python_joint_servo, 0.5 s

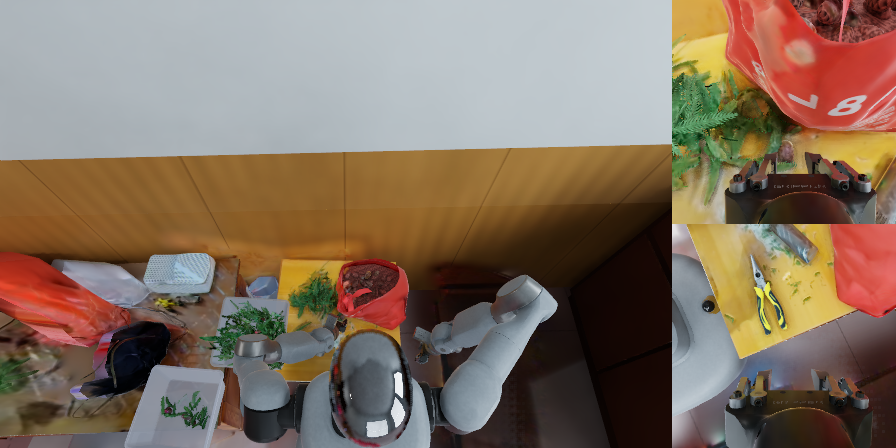R joints 20 48 -129 105 73 -14 11, 273 -259 118, 8 15 -98, 90 -43 0, 48. L joints 35 -66 65 -59 -74 -1 -21, 476 47 -11, 57 -29 -76, -44 -90 1, 34. Camera -115 40 1658, 56 2 -83, -1 -100 -3
right.servo_j([0.352, 0.832, -2.247, 1.826, 1.282, -0.246, 0.187])
right.gripper.move(0.048)
left.servo_j([0.606, -1.154, 1.139, -1.029, -1.283, -0.012, -0.373])
left.gripper.move(0.034)

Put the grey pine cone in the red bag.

left.servo_j([0.608, -1.185, 1.136, -0.971, -1.283, -0.019, -0.358])
left.gripper.move(0.000)
